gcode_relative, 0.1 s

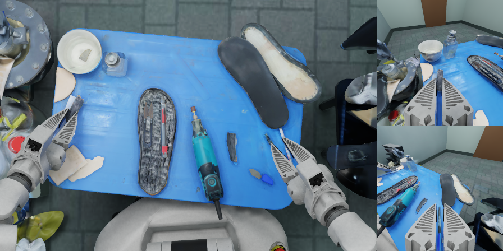R 441 -233 99, 64 32 -70, 45 -89 1, 22. L 549 279 41, 64 -33 -70, -47 -88 -1, 15. Camera 414 -19 1467, 7 0 -100, -6 -100 -1

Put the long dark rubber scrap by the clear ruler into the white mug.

T1 G91 G1 X0.0 Y0.0 Z0.0 A0.0 B0.0 C0.0 S21.4
T2 G91 G1 X10.4 Y-0.9 Z28.2 A-0.3 B-0.7 C-1.3 S13.7
